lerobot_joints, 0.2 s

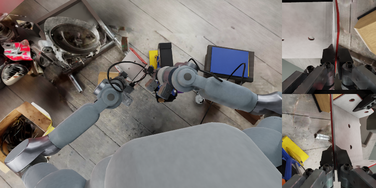R joints -38 41 -25 120 -53 -7 -55, 430 -56 303, 50 38 -78, 44 66 61, 4. L joints 37 -51 31 -113 71 12 63, 457 48 260, 58 -21 -79, -43 75 -51, 4. Camera 102 32 1203, 24 -5 -97, -22 -98 0
{"right_j1.pos": -38.1, "right_j2.pos": 41.5, "right_j3.pos": -24.9, "right_j4.pos": 120.2, "right_j5.pos": -53.4, "right_j6.pos": -7.5, "right_j7.pos": -54.8, "right_grip.pos": 4, "left_j1.pos": 37.0, "left_j2.pos": -51.1, "left_j3.pos": 31.0, "left_j4.pos": -112.9, "left_j5.pos": 70.7, "left_j6.pos": 12.4, "left_j7.pos": 63.3, "left_grip.pos": 4}

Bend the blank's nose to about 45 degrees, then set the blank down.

{"right_j1.pos": -35.3, "right_j2.pos": 44.3, "right_j3.pos": -24.8, "right_j4.pos": 119.2, "right_j5.pos": -51.8, "right_j6.pos": -9.1, "right_j7.pos": -61.7, "right_grip.pos": 0, "left_j1.pos": 36.9, "left_j2.pos": -51.2, "left_j3.pos": 31.0, "left_j4.pos": -113.0, "left_j5.pos": 70.6, "left_j6.pos": 12.3, "left_j7.pos": 63.1, "left_grip.pos": 0}
